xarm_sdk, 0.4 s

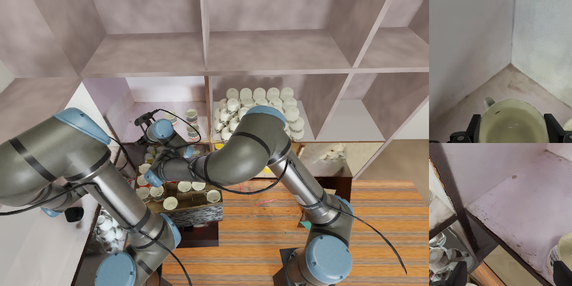R 619 322 107, 54 45 -71, 64 -76 0, 87. L 535 643 112, 56 50 -66, 67 -74 0, 67. Camera -124 11 942, 63 -2 -78, -7 -100 -3
right.set_servo_cartesian([619.0, 322.5, 106.8, -179.9, -44.6, 40.0])
right.set_gripper_position(849)
left.set_servo_cartesian([535.1, 642.8, 112.2, -180.0, -48.4, 42.0])
left.set_gripper_position(651)

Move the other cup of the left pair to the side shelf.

right.set_servo_cartesian([647.6, 234.9, 109.1, -179.9, -44.8, 30.3])
left.set_servo_cartesian([596.4, 652.4, 80.9, -179.8, -48.5, 59.7])
left.set_gripper_position(294)
